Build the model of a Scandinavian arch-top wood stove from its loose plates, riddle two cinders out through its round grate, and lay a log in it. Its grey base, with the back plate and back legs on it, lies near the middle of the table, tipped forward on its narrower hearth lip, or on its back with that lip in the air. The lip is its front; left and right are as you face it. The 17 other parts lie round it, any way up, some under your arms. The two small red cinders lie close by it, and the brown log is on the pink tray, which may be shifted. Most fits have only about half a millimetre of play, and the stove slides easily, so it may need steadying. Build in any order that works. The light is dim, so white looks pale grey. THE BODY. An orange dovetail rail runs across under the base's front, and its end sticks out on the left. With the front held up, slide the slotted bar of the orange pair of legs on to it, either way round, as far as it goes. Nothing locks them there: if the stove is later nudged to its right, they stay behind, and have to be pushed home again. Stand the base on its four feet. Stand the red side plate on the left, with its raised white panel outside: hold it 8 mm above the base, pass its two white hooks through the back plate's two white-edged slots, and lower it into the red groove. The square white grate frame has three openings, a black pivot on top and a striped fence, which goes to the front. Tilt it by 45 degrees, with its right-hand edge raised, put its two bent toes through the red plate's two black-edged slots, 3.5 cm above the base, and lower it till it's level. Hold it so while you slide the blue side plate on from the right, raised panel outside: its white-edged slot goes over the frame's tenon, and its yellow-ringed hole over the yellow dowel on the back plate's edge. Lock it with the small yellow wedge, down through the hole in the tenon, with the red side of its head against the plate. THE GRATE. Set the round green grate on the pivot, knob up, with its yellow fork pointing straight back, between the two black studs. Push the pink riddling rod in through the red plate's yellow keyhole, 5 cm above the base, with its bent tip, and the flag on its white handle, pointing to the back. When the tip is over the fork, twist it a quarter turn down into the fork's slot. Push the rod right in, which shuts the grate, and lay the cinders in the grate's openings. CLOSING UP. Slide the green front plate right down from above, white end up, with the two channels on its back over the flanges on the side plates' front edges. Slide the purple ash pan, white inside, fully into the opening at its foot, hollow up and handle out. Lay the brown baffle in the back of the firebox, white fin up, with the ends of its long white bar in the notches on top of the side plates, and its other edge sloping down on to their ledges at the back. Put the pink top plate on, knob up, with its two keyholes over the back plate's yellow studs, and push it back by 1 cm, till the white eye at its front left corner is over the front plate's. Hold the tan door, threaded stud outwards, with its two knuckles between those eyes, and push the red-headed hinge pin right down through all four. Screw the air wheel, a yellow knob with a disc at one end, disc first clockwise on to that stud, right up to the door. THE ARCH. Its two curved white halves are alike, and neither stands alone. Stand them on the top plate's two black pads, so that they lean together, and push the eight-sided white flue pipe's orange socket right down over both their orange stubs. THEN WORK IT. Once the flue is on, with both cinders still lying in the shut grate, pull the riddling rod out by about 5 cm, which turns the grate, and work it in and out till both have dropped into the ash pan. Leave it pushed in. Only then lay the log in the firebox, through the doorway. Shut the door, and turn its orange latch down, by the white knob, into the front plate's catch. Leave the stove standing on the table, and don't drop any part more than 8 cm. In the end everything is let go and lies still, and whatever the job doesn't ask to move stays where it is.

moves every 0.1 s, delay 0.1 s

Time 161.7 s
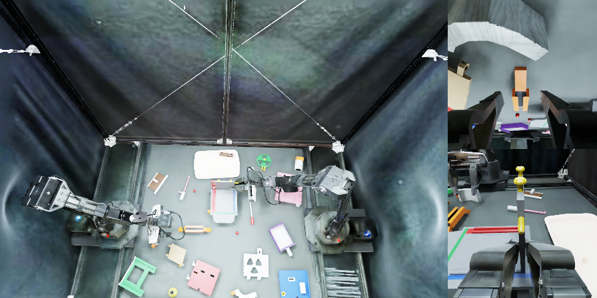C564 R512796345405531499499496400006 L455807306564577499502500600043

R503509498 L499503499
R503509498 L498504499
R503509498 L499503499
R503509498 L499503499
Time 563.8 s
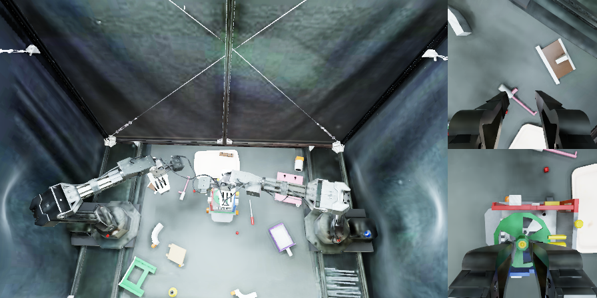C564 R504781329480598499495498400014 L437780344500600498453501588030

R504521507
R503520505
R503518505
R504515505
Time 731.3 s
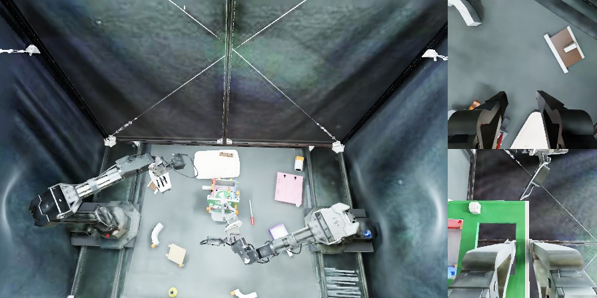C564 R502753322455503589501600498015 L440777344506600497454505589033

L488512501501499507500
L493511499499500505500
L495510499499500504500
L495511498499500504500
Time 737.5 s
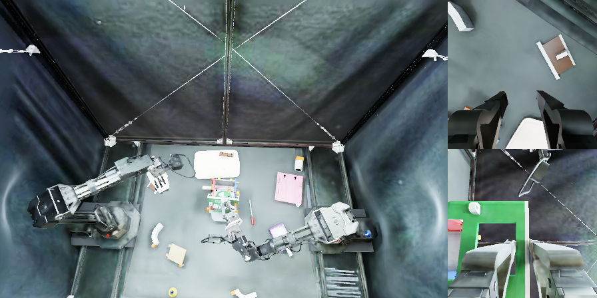C564 R502756323453502588498600497015 L438777345503600499453502588033

R501503499 L497510499499501504500
R501503500 L497510499498501504500
R500503500 L497510499498501504500
R500503500 L497510499499501504500
R500503500 L497510500499501504500
R501504500 L496510499499500504500
R500503500 L497510499498501504500
R500503499 L497510499498501504500
R500503499 L496510499499500504500
R500503500 L497510499499500504500
R500503500 L497510499499501504500
R500503500 L497510499498501504500
R500503500 L497510500499501504500
R501503500 L497510499499501504500
R501503500 L496510499499501504500
R500503499500500500490 L497510499498500504500
R500503500 L497510499498500504500
R500502500 L497510499499501504500
R500502499 L497510500499501504500
R500502499 L497510500499500504500
R500502500 L497510499498501504500
R500503500 L497510499498501504500
L497510499499500504500
R500502500 L497510500499501504500
R500502499 L497510500499501504500
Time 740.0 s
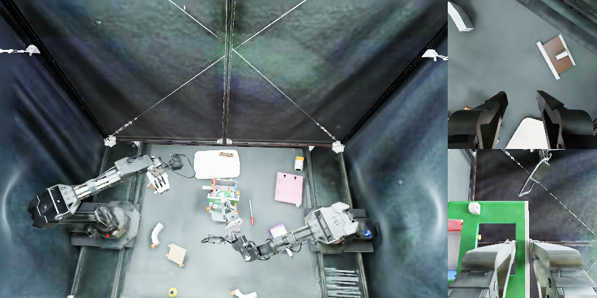C564 R503756323453502588499600497015 L438777345503600499453502588033

R500502499 L497510499498500504500
R500502500 L497510499498501504500
R500502499 L497510500499500504500
R500502500 L497510500499500504500
R501508500501500499490 L496510499499501504500
R501513500501500498490 L497510499498501504500
R501512499 L497510499498501504500
R501510500 L497510499499501504500
R501510500 L497510500499501504500
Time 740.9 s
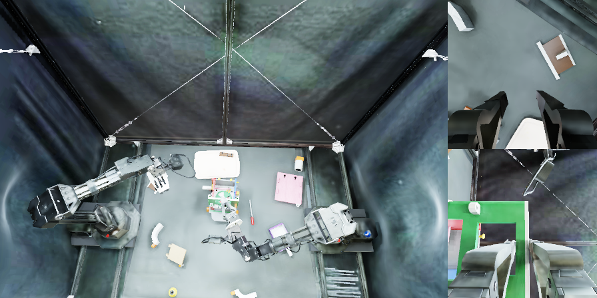C564 R503759323453502588500600498015 L438777345503600499453502588033

R500510499 L497510500499500504500
R500509500 L497510499498501504500
R501510500 L497510499498501504500
R501511500 L497510499499501504500
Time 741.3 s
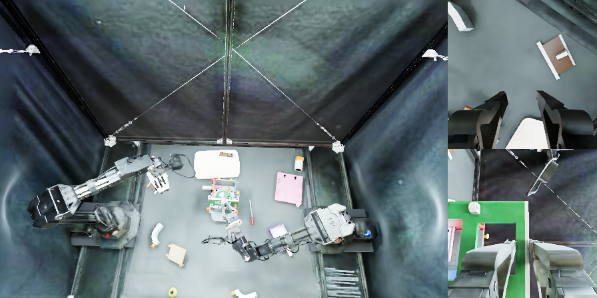C564 R503761323453502588500600498015 L438777345503600499453502588033

R501508500 L497509500499501504500
R501505500 L497510500499500504500
R500500500 L497510499499500504500
R499498500500500501490 L497510499498501504500
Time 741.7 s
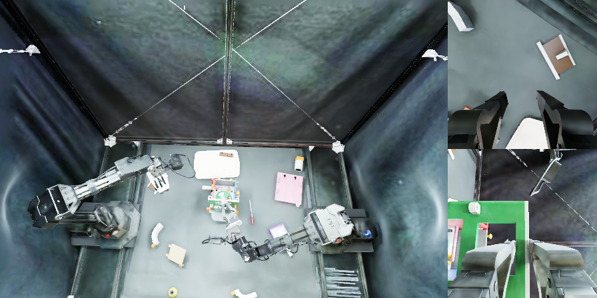C564 R503762323453502588500600498015 L438777345503600499453502588033

R499498500 L497510499498501504500
R499498500 L497510499499501504500
L497510500499501504500
L497510500499500504500
L497510499498501504500
L497510499498501504500
L497510499499501504500
L497510500499501504500
L497510500499500504500
L497510500499500504500
L497510499498501504500
L497510499498501504500
L496510500499500504500
R501509500500500499490 L497510500499501504500
R502517500501500498490 L497510500499501504500
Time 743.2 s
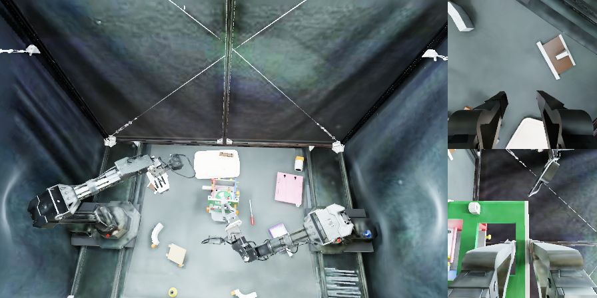C564 R502762323453502588499600498015 L438777345503600499453502588033

R502520500 L497510499498501504500
R502520500 L497510499498501504500
R502519500 L497510499499501504500
R503518500 L497510500499500504500
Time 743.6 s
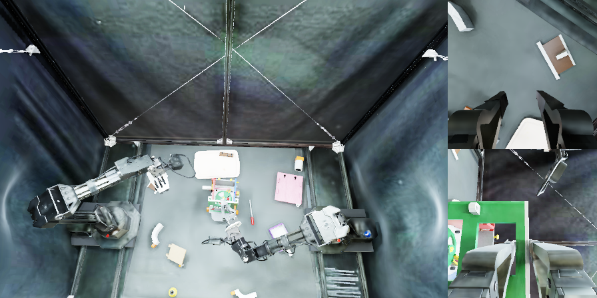C564 R502768323454501589499600498015 L438777345503600499453502588033

R503513500 L497510500499500504500
R503511500 L497510499498501504500
R503511501 L497510500499501504500
R503512501 L497510500499500504500
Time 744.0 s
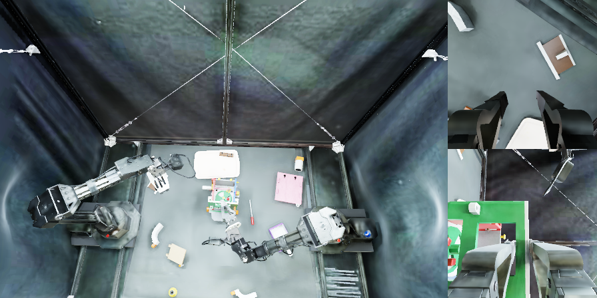C564 R502771323454501589499600498015 L438777345503600499453502588033

R503511500 L497510500499500504500
R503508500 L497510499498501504500
R503505501 L497510499498501504500
R502501500 L497510500499500504500
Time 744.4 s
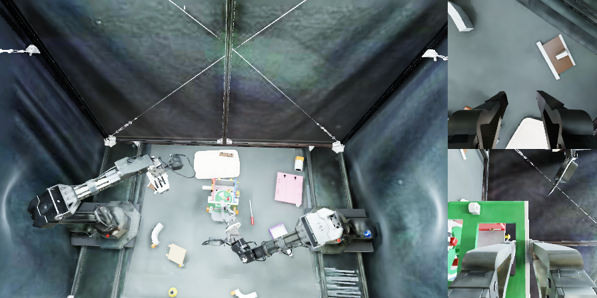C564 R502773323453501589499600498015 L438777345503600499453502588033

R501499499499500500490 L497510500499500504500
R501499500 L497510500499501504500
L497510499498501504500
L497510499498501504500
L497510500499500504500
L497510500499500504500
R500498500 L497510499499501504500
R500498500 L497510499498501504500
R500498500 L497510500499501504500
R501498500 L497510500499500504500
R500498500 L497510499499501504500
R500497500 L497510499498501504500
R501498500 L497510500499501504500
R500498500 L496510500499500504500
R502507500501500499490 L497510500499500504500
R503517501501500498490 L497510499499501504500
R502523500 L497510499498501504500
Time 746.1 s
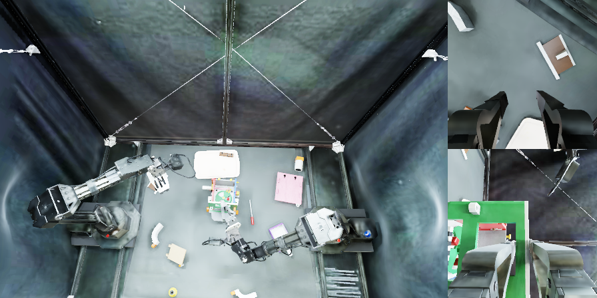C564 R503773323454502589499600497015 L438777345503600499453502588033

R502527500502500497490 L497510499498501504500
R502526500 L497510500499500504500
R502523500 L496510500499500504500
R502520500 L497510500499501504500
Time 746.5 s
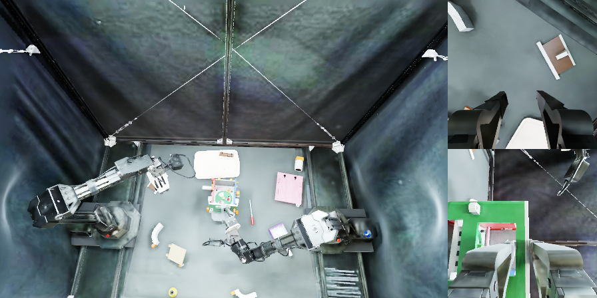C564 R503780323454502589499600497015 L438777345503600499453502588033

R502514500 L497510499498501504500
R502513500 L497510499498500504500
R501513500501500499490 L497510499499501504500
R501515500 L497510499499501504500
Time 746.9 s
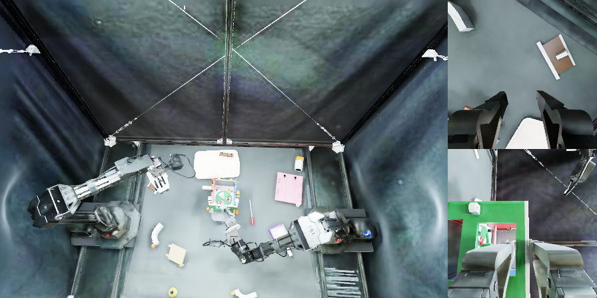C564 R503783324454502589499600498015 L438777345503600499453502588033

R500514500500500500490 L497510500499501504500
R500511500 L497510499498501504500
R500509499 L497510499498500504500
R500507499 L497510499499500504500
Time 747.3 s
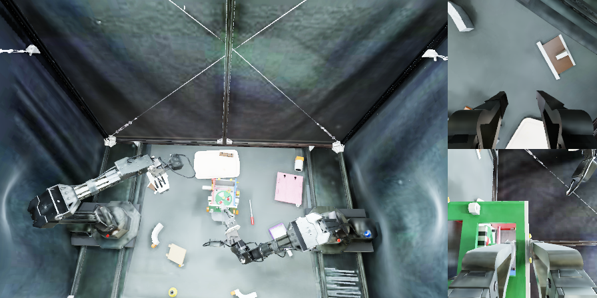C564 R503785323454501589499600498015 L438777345503600499453502588033

R500506500 L496510499499501504500
R500506500 L497510500499501504500
R500506500 L497510499498501504500
R500506499 L497510499498500504500
R500506499 L497510499499500504500
R500506499 L496510500499500504500
R500507500 L497510500499501504500
R500506500 L497510499499501504500
R500506499 L496510499498501504500
R500506499 L497510499498501504500
R500506500 L497510500499500504500
R500506500 L497510500499500504500
R500506499 L497510500499501504500
R500506500 L496510499499501504500
R501505500 L497510499498501504500
R501505500 L497510499498500504500
R501505500 L497510500499500504500
R501505500 L497510500499501504500
R502504500 L497510499499501504500
R503501500501500498490 L497510499499500504500
R504502501 L497510499498500504500
R503502501 L497510499498501504500
R502501500500500499490 L497510500499501504500
R501500500 L497510500499500504500
L496510499499500504500
L497510500499501504500
L497510499498501504500
L497510499498501504500
L497510500499500504500
L497510500499500504500
L497510500499501504500
L497510499498501504500
L497510499498501504500
L497510500499500504500
L496510500499500504500
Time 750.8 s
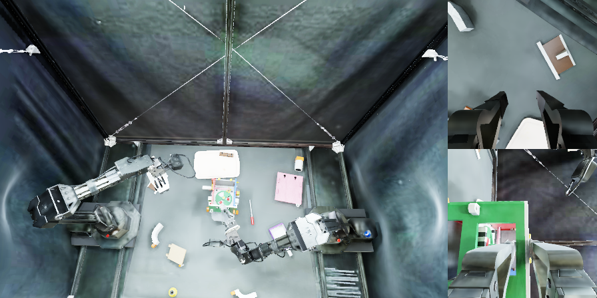C564 R502785323454501589499600498015 L438777344503600499453502588033

L497510500499501504500
L497510499498501504500
R500500499500500501518 L497510499498501504500
R500499499500500501518 L497510500499500504500
R500499500500500501514 L496510500499500504500
L497510500499501504500
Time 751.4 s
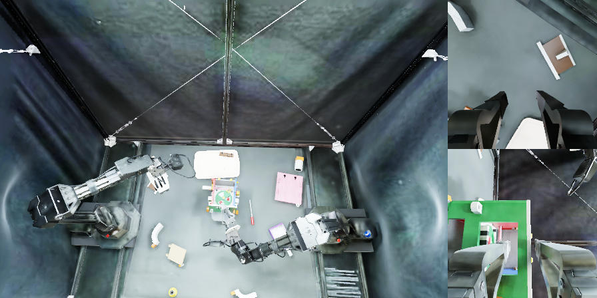C564 R503785324454502589500600498030 L438777344503600499453502588033

R499498499 L497510499498501504500
R499498499 L497510499498501504500
R500497499 L497510500499500504500
R500497499 L497510500499500504500
R500497499 L497510500499501504500
R499497499 L497510499498501504500
R499497499 L497510499498501504500
R499497499 L497510500499500504500
R499497499 L496510500499500504500
R499497499 L497510500499501504500
R499498499 L497510500499501504500
R499498499 L497510500499501504500
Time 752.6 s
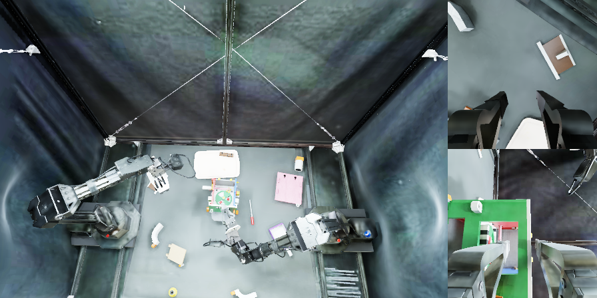C564 R503785324454502589499600498031 L438777344503600499453502588033

R499498499 L497510499498500504500
R498499499 L497510499498500504500
L497510500499500504500
L497510500499501504500
R502499494 L497510500499501504500
R504499489 L497510500499501504500
R508499481 L497510499498500504500
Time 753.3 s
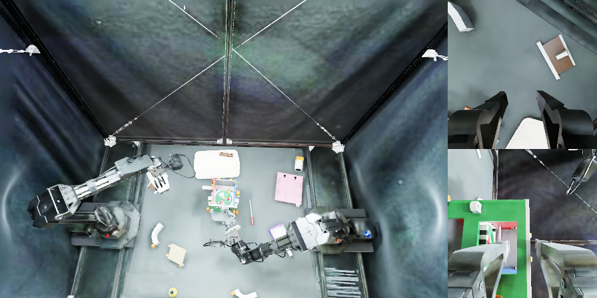C564 R503785322454501589499600498031 L438777345503600499453502588033

R511499477 L497510499498500504500
R518482476500500500509 L497510500499501504500
R523465478500500500509 L496510500499500504500
R525468483498495492505 L497510500499500504500
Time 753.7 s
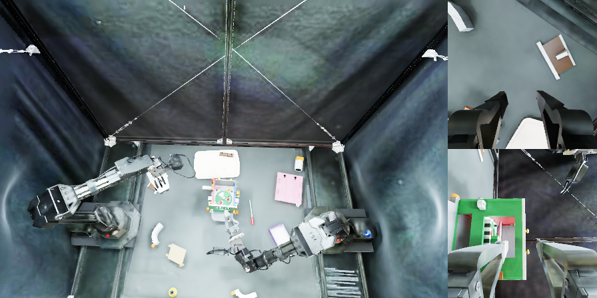C564 R507782315453501588499600498037 L438777345503600499453502588033

R524482488496490484500 L497510499498501504500
R524494489494487480500 L497510499498501504500
R526499489494486479500 L497510500499500504500
R529501485494485478500 L496510500499500504500
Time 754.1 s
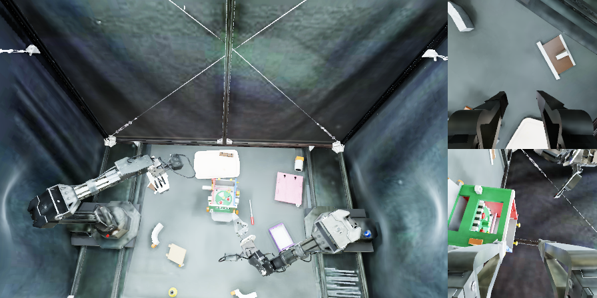C564 R517775309444517581521598494040 L438777344503600499453502588033

R531504484494486478500 L497510500499501504500
R533504483494486478500 L497510499499501504500
R533506482494485477500 L497510500499501504500
R534506482494485477500 L497510499498501504500
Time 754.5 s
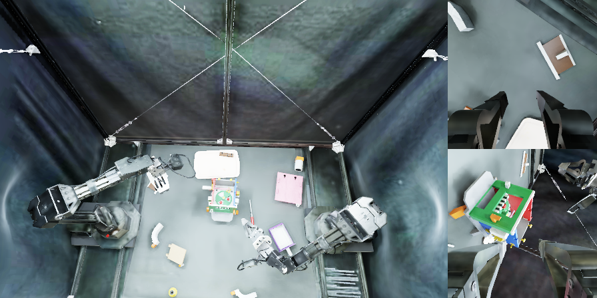C564 R528775303438535570544590494040 L438777344503600499453502588033

R534507482494486477500 L497510499498500504500
R535506482494486478500 L497510500499500504500
R535508482494486477500 L497510500499500504500
R535507481494486477500 L497510500499501504500
